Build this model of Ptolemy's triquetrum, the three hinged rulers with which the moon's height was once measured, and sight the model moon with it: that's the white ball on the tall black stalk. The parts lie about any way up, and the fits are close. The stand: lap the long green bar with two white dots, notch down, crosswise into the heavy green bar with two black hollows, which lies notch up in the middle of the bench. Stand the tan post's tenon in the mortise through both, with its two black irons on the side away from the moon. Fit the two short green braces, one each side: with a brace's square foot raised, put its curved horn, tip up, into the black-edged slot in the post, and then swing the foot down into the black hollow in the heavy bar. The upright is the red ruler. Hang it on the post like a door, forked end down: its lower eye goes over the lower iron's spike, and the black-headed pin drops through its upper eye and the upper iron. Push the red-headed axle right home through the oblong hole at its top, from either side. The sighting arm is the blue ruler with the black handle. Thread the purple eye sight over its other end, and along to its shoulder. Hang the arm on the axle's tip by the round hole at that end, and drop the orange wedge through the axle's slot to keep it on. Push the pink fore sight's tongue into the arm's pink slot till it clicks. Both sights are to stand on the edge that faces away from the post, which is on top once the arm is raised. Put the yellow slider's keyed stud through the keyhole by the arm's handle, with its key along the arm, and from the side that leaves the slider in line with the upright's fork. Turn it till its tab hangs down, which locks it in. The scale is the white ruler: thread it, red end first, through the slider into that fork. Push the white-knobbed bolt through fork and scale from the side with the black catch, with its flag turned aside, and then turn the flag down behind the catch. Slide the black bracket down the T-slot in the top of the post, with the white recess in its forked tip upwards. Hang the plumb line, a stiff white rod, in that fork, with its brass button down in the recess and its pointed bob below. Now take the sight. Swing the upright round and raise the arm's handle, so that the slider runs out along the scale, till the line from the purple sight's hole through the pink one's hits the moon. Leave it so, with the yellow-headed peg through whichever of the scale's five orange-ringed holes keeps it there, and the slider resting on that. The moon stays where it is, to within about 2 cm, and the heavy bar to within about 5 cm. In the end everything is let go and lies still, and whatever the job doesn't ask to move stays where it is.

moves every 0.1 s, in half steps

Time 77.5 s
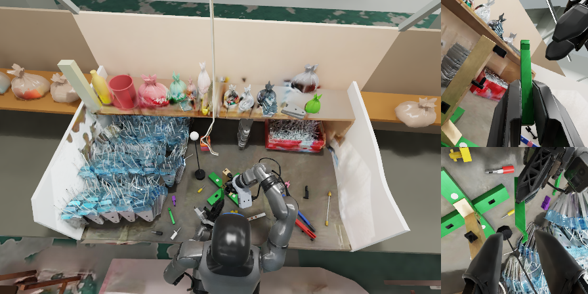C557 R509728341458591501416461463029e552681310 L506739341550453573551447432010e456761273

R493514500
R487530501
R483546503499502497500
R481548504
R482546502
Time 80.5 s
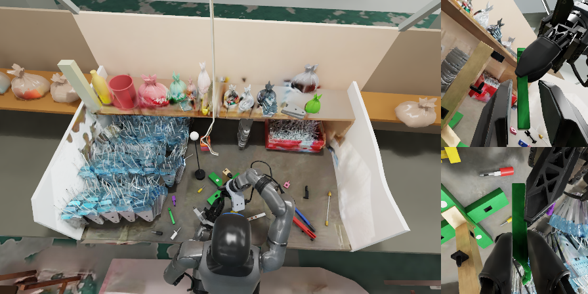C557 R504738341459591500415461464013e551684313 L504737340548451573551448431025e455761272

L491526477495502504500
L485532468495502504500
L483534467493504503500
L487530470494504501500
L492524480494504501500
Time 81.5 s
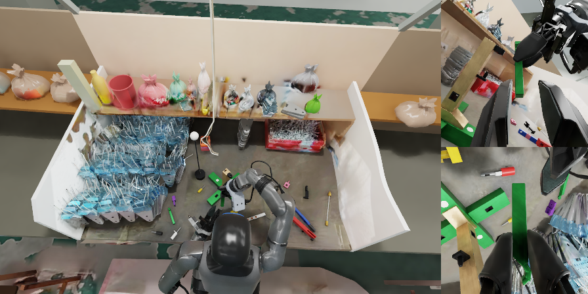C557 R504738342459591500415462464013e551684313 L500742332549450572551449430025e453756264

L504516501492502502500
L504514501492502502500
L504514501493502503500
L504514501492502502500
L504514501493502503500
L504514501493502503500
L506514502493502503500
L506514502493502503500
L506514502493504503500
L506514502493504503500
L506514502492502502500
L504514501492502502500
L506514502492502502500
L507514500493504503500
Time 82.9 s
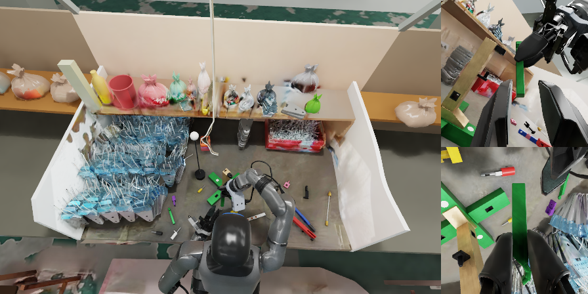C557 R504738342459591500415462464013e551684313 L499742332548451572551449431025e453756264

L507514500493504503500
L507514500493504503500
L507514500493504503500
L506514502493504503500
L504512501494502501500
L504510501
L504510501
L503508499
R497498505501504503490 L503508499
R495496511501508506490 L503508499
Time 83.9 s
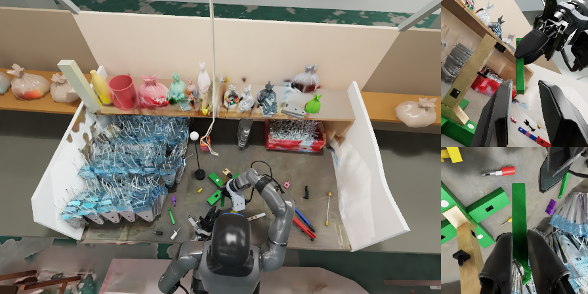C557 R504738342459591501415462464013e551684313 L500743332549452572551448431025e453756264

R491488528504518512490 L505508503497500505500
R488482540504526519490 L510508507498500511500
R484474561504540527490 L518506512502498523500
R481468576505550532490 L526504515508496532500
R481460586503558535490 L536504521513492545500
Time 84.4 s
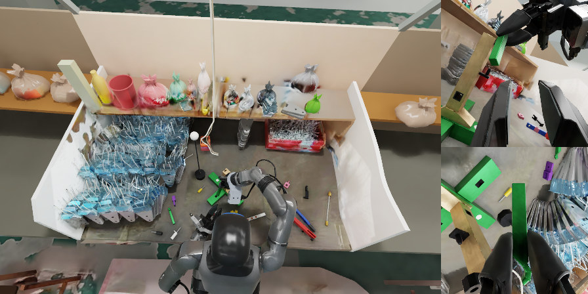C557 R501734354447583516416449485013e553685314 L502743334553456572559458431025e453757267

R485456588502562537490e513512509 L542506528516488556500
R495456588501564534490e514512507 L545508530519486563500
R502454580502560533490 L547510531522484565500
R524466573500560529490 L545514530525482564500
R546482571495562526490 L541516529525480564500
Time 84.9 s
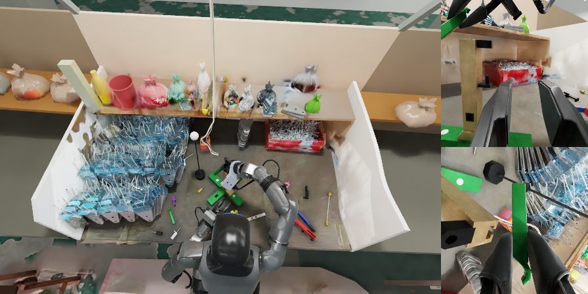C557 R504727372443570544431431522013e555687315 L512743341564469570575502434025e454761275

R567502566487564523490 L540518526526480563500
R577514558484564521490 L537518527529478562500
R574524532473558518490 L536518526530478560500
R570530510464554515490e526514500 L532518524531478561500
R559534484455548513490e527510496 L528518523532480560500
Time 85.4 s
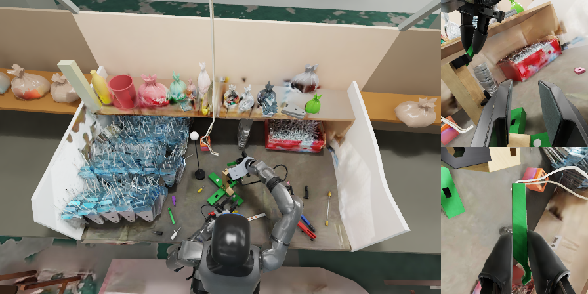C557 R522732381459574553460433562013e560689315 L520745346566481573570551450025e457763285

R546532466451544513490 L526518522534480558500
R532532452448538514490 L523516520530482553500
R531532446445536514490 L518518519529482550500
R527530441443534513490 L513516516525484543500
R526530438443534513490 L512514515523486537500
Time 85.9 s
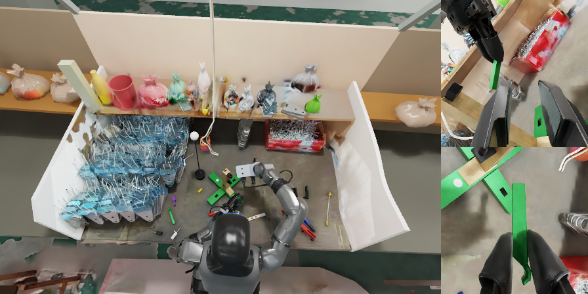C557 R531741370464588530490464593013e564690314 L526748349565488575549583472025e460763293

R523528441448532514490 L508510513519488529500
R519526443451530513490e517514499 L506506513515490524500
R514522449457524510490e516514501 L502504511511492517500
R509514458463520509490 L499500509509494511500
R500506467473514508490 L497498508506494506500
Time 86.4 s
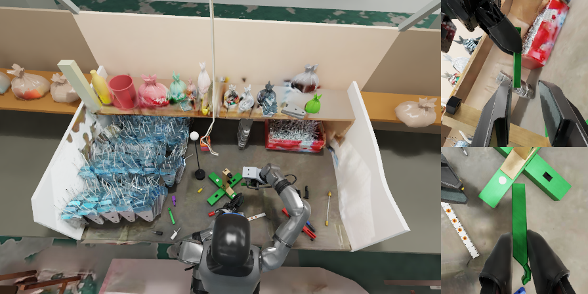C557 R536746360462592509511495599012e567692314 L527749350564490576537591480025e461763296

R500506474478512507490 L497496508503496502500
R500504481487508506490 L494498508
R500504486489506505490 L496496507
R498502492493502503490 L496496507
R496500495 L494496508
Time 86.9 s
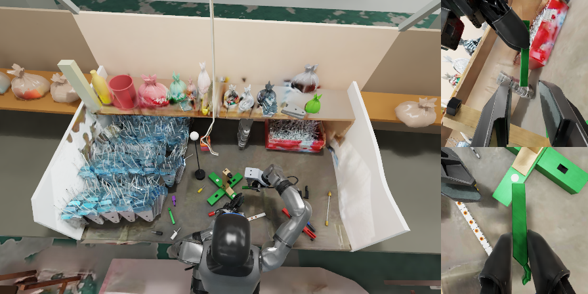C557 R538748356459591501518507598012e568693313 L528749350564490576536591481025e461763297

R496496499 L494496508
R493496500 L494498508
R494496501 L494496508
R494496501 L494496508
R494496501 L496496507
R494498498 L496496507
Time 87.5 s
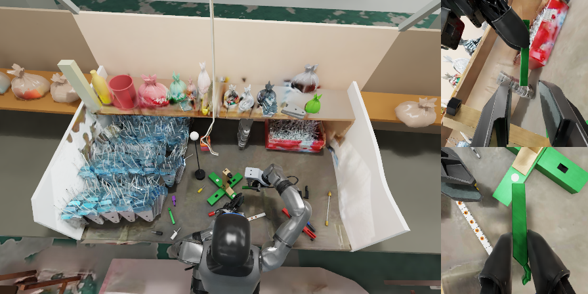C557 R538748356459591501519508598012e568693314 L528749350564490576536591481025e461763297

R494498498 L494496508
R494498498 L494498508
R494498498 L496498507
R493498500 L496496507
R493498500 L496496507
R493496500 L494496508
R496496499 L496496507
R494496501 L496498507
R494496501 L496496507
R494496501 L496496507
R494498501 L496496507
R494498501 L496496507
R494496501 L496496507
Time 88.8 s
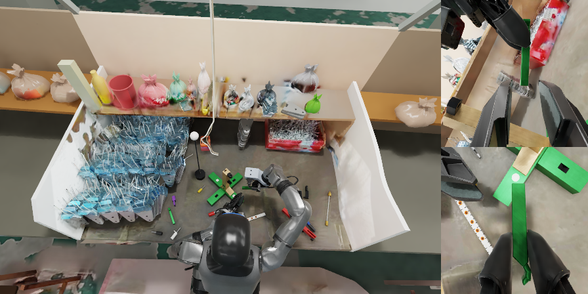C557 R538748355459591500519508598012e568693314 L527749350564491577536591481025e461763297

R494496501 L496496507
R493496500 L497498505
R493496500 L498498503
R493496500
R493496500
R493496500 L504498508
R496496499 L513498513503500502500
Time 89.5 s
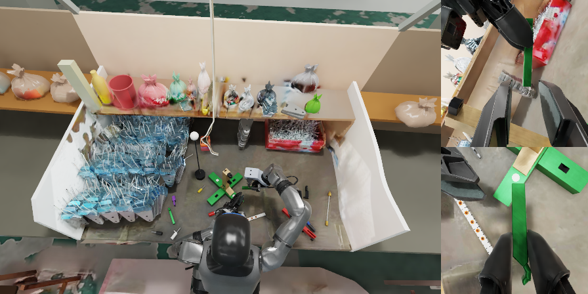C557 R537748355459591500519508598012e568693314 L528748351563489577537591483025e462763298

R496496499 L527500525505500503500
R496498499 L536502533504502505500
R497496501 L536502536
R497496501 L531502537
R497496501 L520504528
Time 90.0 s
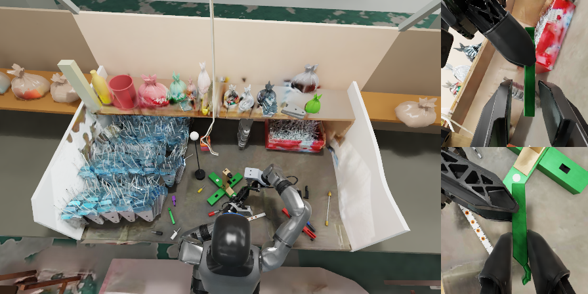C557 R537748355459591500518508598012e568693314 L534747357564488576535593485025e468762304

R496496502 L514504519
R496496502 L505502511498500499475
R496496502 L503500507500500500475
R499496502 L501498503500500500488
R497496501 L501498503500500500491
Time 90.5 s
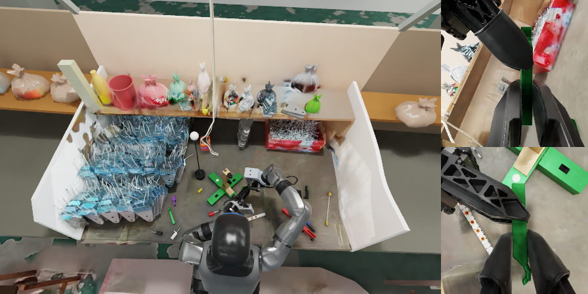C557 R537748355459591500518508598012e568693314 L536748359564489576534593485010e470762305

R497496501 L501498503498500499491
L501498503498500499491
hold
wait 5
R498500499500498500516
R498500499500498500516
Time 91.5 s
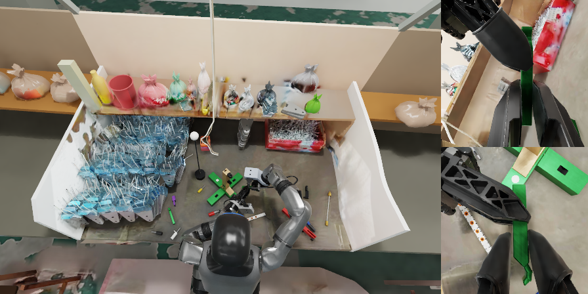C557 R537747355458591501518508598021e568693313 L536748360564490576534593484010e470762306

R500500500500500500512
R503504502
R503504502
R503504502
R504504501
R506496502
R509488501
R518472502
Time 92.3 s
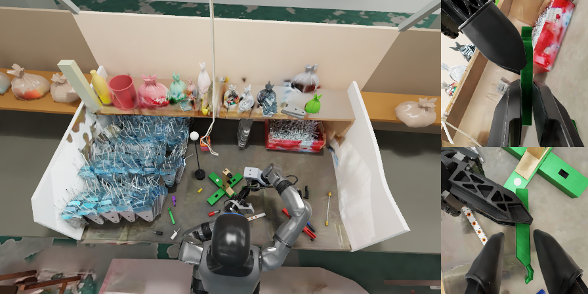C557 R536745355457590500517508598027e568692313 L536748360564489576535592484010e470762306

R525460502
R528460504502502497500
R528468504
R522478503
R518486502
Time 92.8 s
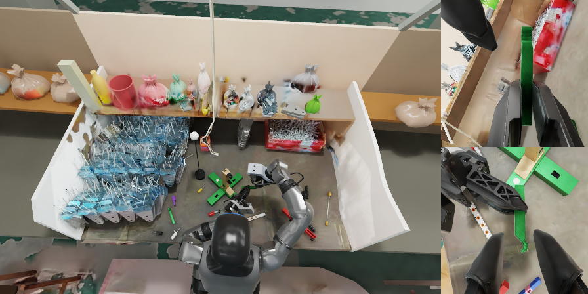C557 R539737355457590501516507598027e568690311 L536748360564489576535592484010e470762306

R515496503
R512500503
R511502502
R511504502
R511504502
R509504504
R509504504
R509504504
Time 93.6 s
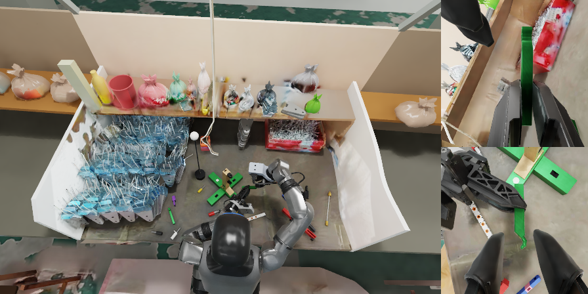C557 R540736355457590501517507598027e568689311 L536748360564489576535592484010e470762306

R511506502
R511506502
R506504502
R506504502
R506504502
R506504502
R506504502
R506504502
R504504501
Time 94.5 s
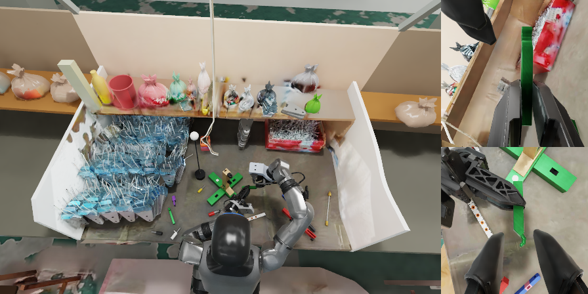C557 R541737355458591501517507598027e568689311 L536748360564489576535592484010e470762306

R503502502
hold
hold
hold
hold
Le489486524
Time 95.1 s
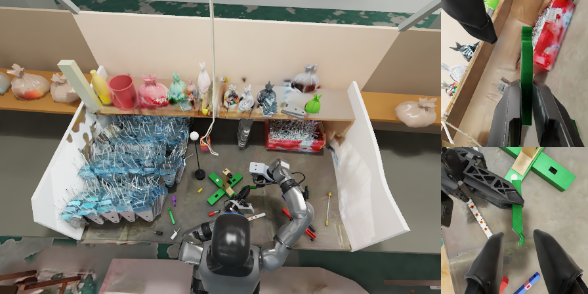C557 R541737356458591501518507598027e568690311 L536748360564489576535592484010e470762306

Le479468546
L502508497e479456558
L503514492493500500491e485452555
L501516496493500500491
L498518496492500502491
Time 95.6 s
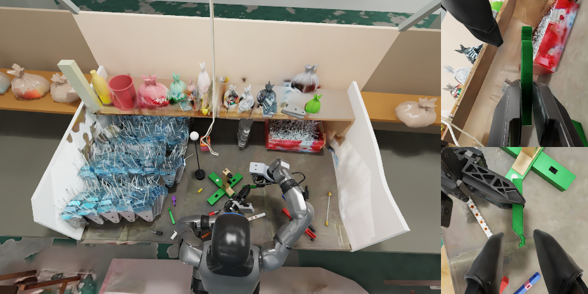C557 R541737356458591501518507598027e568690311 L536747360564488576534593486010e466753317

L498512499
L497504501
L496502502
hold
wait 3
L495504504495498497491
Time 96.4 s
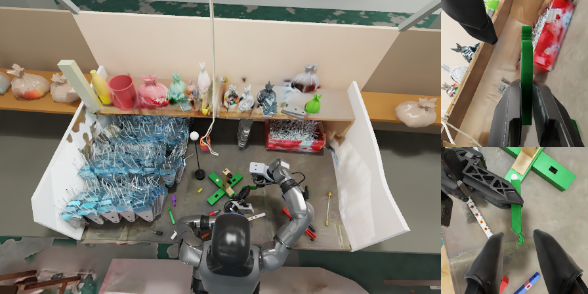C557 R541737356458591501518507598027e568690311 L536748359564489576534593484010e466753317

L489508505491498496491
L478520507477500492491
L470526509466502490491
R497504501503498502500 L459536511451502487491
R495508504508494503500 L454540508443502484491
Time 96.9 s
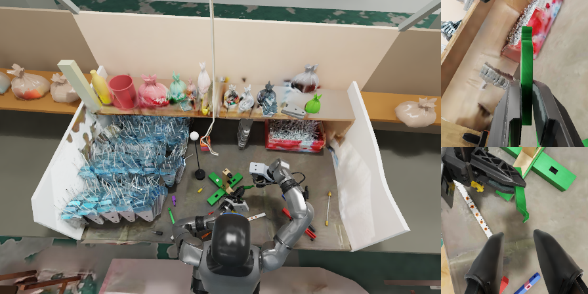C557 R541737356458591502517506598027e569690310 L529754361563504578540584463010e461754313

R486520507519488510500 L447542504438500485491
R478526512531482515500 L448540499437498487491
R467534514543476521500 L447536494439496491491
R456538516553472525500 L447536489438494495491
R451538513559472527500 L444532482441492499491
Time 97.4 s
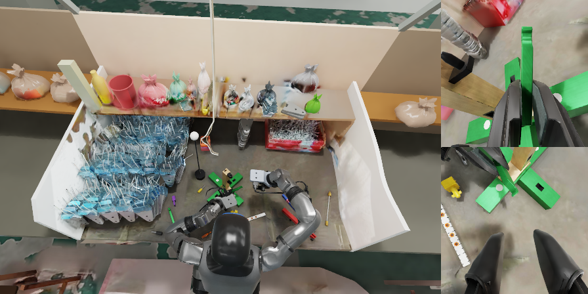C557 R538746359446582520507481598027e576695308 L517764360561535571547556432010e453753309

R447532508562472526500 L443532477440492501491
R447526501563474525500 L439530472439490505491
R449524497561476524500 L439526469438488507491
R449522493561478524500 L437520465440486508491
R453522488560480525500e517554504 L437514465442482507491
